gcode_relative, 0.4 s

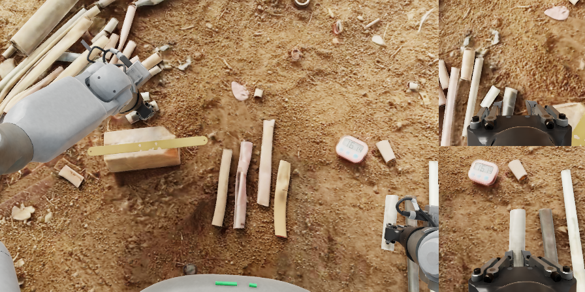R 361 -328 96, 34 4 -94, 0 -100 -4, 12. L 604 268 80, 31 -9 -95, -64 -76 -13, 38. Camera 125 35 1239, 32 3 -95, 11 -99 0

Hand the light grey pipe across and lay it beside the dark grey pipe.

T1 G91 G1 X-5.0 Y-12.3 Z-18.3 A-1.3 B-0.3 C0.0 S0.0
T2 G91 G1 X4.8 Y1.7 Z-13.3 A0.4 B0.1 C-0.6 S39.8
